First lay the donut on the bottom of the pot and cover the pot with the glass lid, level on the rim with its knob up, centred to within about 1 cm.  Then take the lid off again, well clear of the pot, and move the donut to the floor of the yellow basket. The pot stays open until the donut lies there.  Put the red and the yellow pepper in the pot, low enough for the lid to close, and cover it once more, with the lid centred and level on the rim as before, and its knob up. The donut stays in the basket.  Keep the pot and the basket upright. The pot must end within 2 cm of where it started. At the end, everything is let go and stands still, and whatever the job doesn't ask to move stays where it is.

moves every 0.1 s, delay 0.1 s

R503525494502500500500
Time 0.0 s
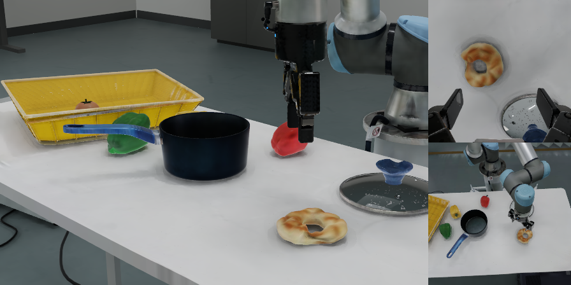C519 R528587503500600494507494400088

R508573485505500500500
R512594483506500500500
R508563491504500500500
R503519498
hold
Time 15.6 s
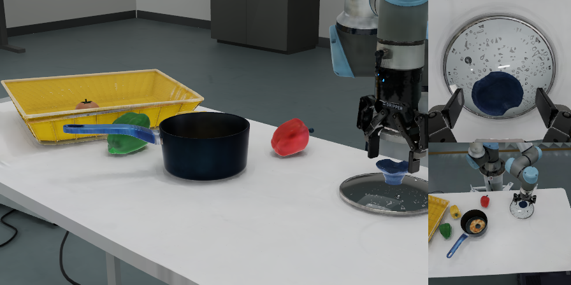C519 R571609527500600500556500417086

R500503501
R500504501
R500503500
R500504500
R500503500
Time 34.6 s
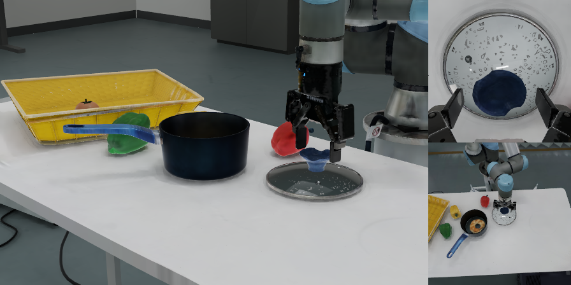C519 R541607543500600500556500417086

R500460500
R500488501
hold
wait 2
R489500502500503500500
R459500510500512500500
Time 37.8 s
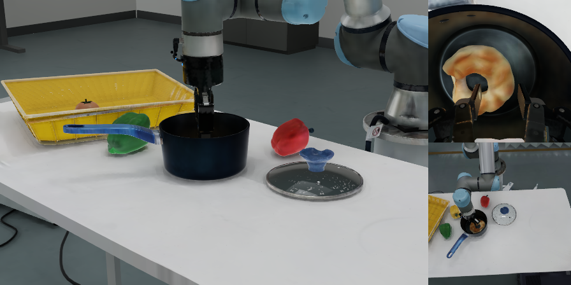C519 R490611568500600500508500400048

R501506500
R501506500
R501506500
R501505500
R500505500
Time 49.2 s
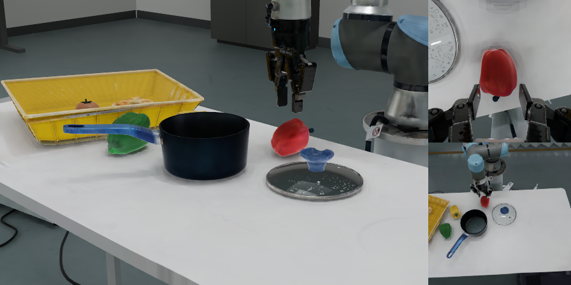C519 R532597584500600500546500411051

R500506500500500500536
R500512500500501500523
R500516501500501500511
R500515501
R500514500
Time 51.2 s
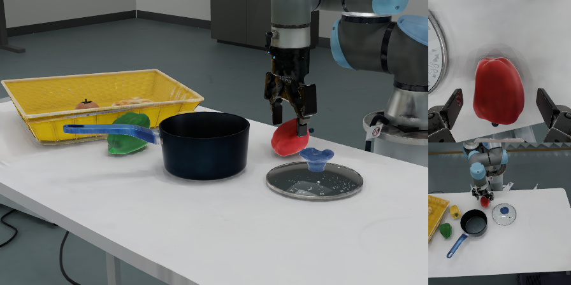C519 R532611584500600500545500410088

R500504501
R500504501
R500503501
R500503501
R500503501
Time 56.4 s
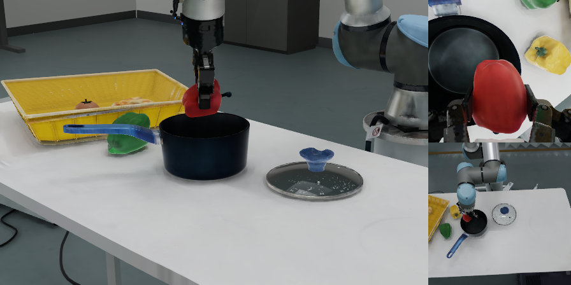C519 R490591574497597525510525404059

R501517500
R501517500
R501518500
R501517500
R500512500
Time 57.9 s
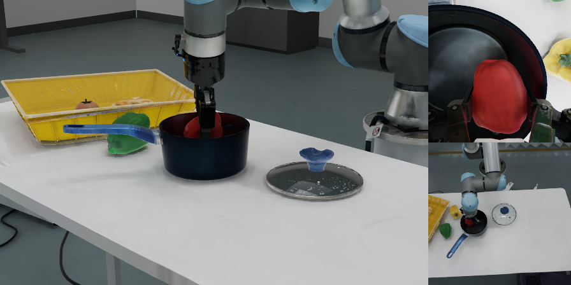C519 R490607574497597525510525404059

R500506500
R501505500
R501505500
R501504500
R501505500
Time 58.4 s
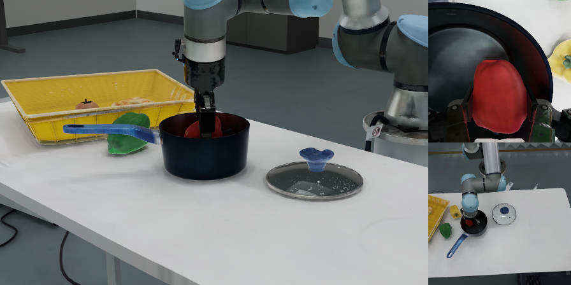C519 R490609574497597525510525404059

R500504500
R500504500
R500503500
R501503500
R501504500
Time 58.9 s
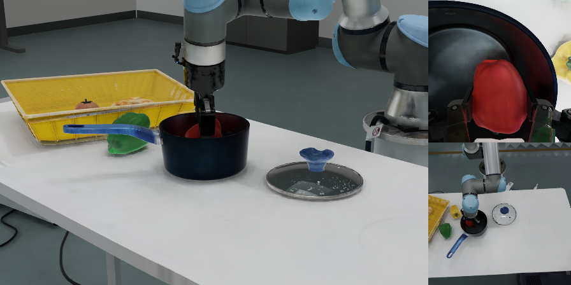C519 R490610574497597525510525404059

R501504500
R500504500
R501504500
R501504500
R501503500
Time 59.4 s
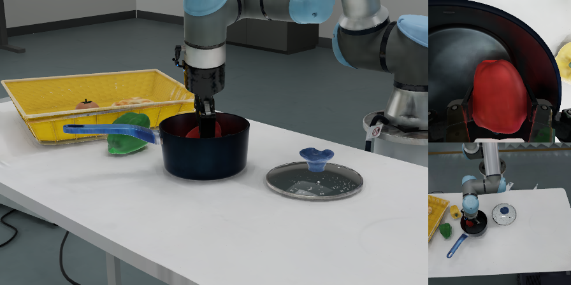C519 R490611574497597525510525404059

R500502500
hold
hold
hold
hold
R500500500500500500514
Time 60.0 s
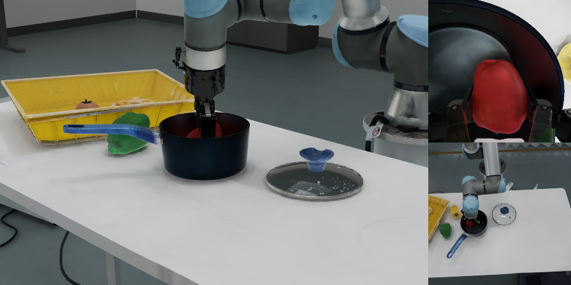C519 R490612574497597525510526404059

R500500500500500500508
R500500500500500500508
hold
hold
hold
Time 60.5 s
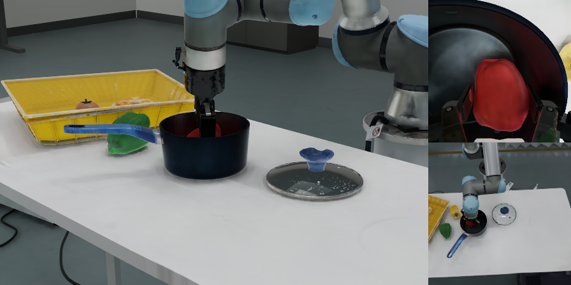C519 R490612574497597525510526404067

R500489496
R501462488
R503428480
R507405479
R511406485
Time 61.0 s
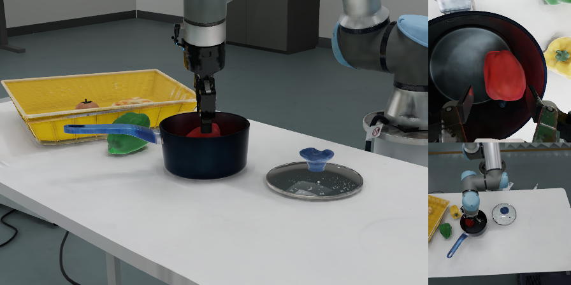C519 R491596570497597526510526404067

R511430492
R507465497
R502491499
hold
hold
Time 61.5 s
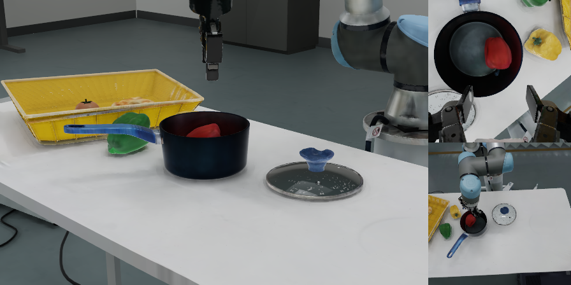C519 R494574567497597526510526404067

hold
R497505507499500499500
R487521527495501497500
R477541554489501496500
R473553575484502497500
R479553583483501499500
R487544575485501500500
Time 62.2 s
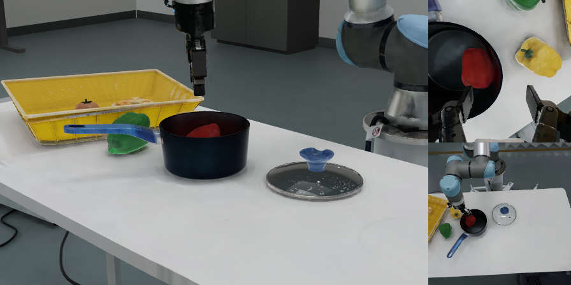C519 R486589586501599511510511401067

R494529553490500501500
R498512524495500501500
R499502506
hold
hold
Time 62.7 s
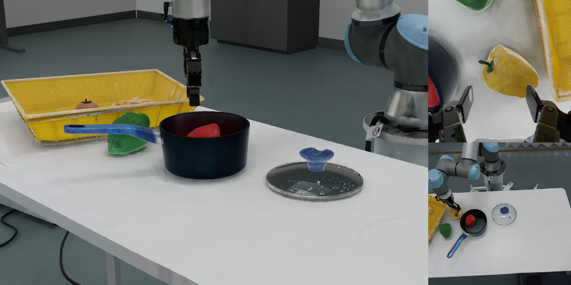C519 R484599604500600500509500400067

hold
R500503500500500500521
R500507500500501500521
R500511501500501500520
R501511501501501500507
R501510501
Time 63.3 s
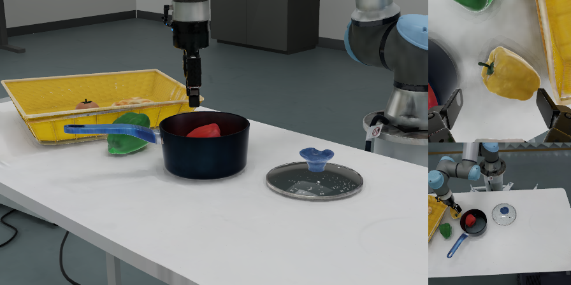C519 R484601604500600500509500400088

R500508501500501500500
R500508501
R500507501
R501507501
R501506501
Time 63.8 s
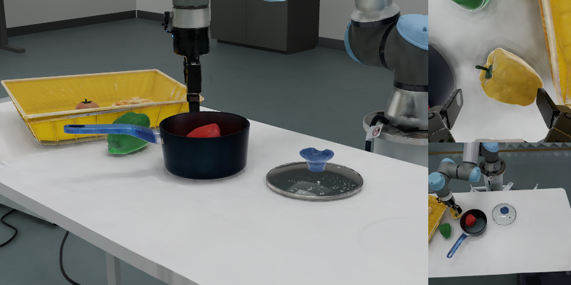C519 R484604604499600500508500400088

R501506501501501499500
R500505500
R500505500
R500504500
R500504500
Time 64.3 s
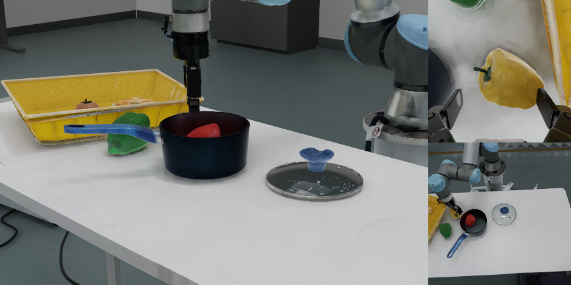C519 R484606604500600500507500400088

R501504501
R501504501
R500504501500501500500
R500504500
R500504500
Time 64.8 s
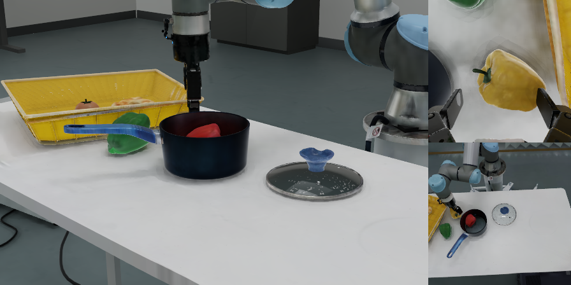C519 R484607604500600500507500400088

R501504501
R501504501
R501504501
R500504500
R500503500
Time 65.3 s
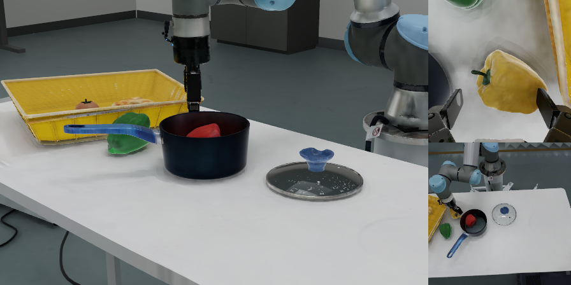C519 R484609604500600500506500400088

R500502501
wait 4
R501502500
R501503500
R500503500
R500502500
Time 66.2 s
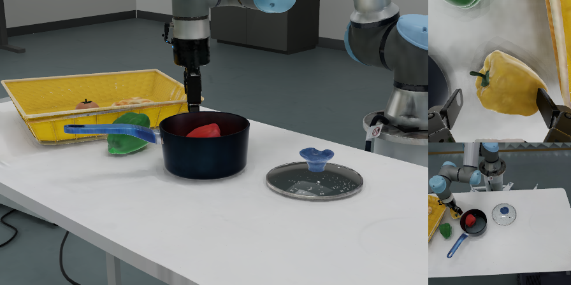C519 R484610604500600500506500400088

hold
hold
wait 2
R500500500500500500460
R500500500500500500460
R500500500500500500460
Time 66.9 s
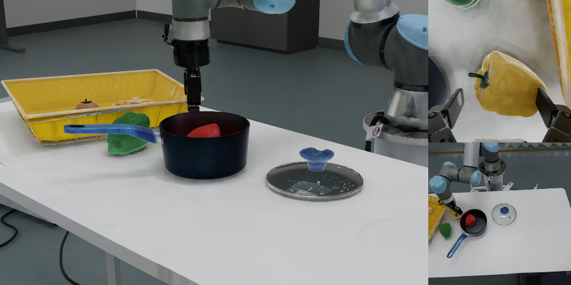C519 R484610604500600500506500400079

R502499501500500500460
R502502500500500499460
R502502501500500499460
R503500500500500499460
R502500500500500499460
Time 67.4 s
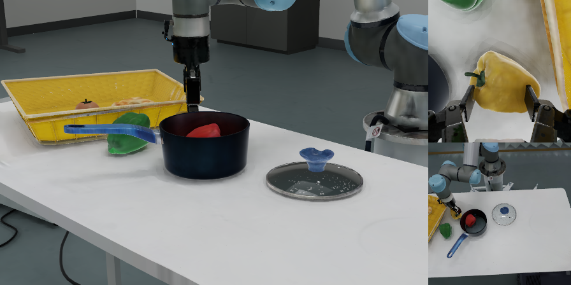C519 R484608604499600500506500400062

R502500500
hold
hold
hold
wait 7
R502501501500500500514
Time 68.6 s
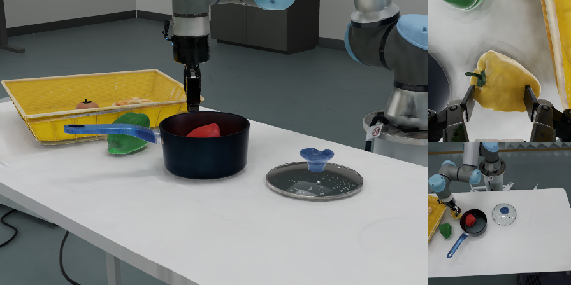C519 R484608604500600500506500400061

R502501501500500500512
R501502501500500500512
R500502500501500499505
R500502500
hold
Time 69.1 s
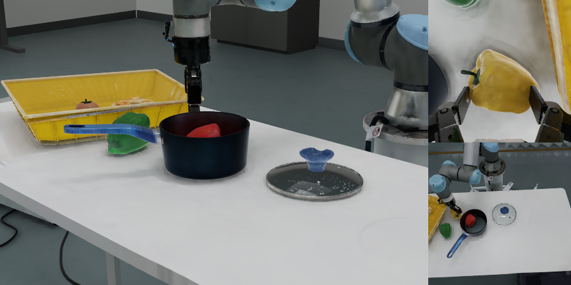C519 R484609605500600500506500400073

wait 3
R500501500
R500502499
R500503499
R500504499
R500504500
R501504500
